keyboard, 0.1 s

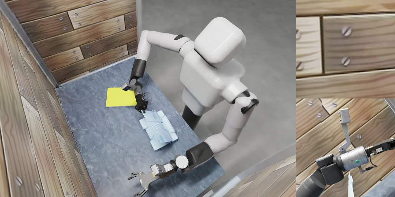R -27 881 497, 23 -20 -95, -73 62 -30, 2. L -71 938 119, -89 27 -37, -39 -2 92, 70. Camera 1075, 0 83 56, 100 0 0

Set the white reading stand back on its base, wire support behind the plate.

R> d1 f3 w2 k1 x2
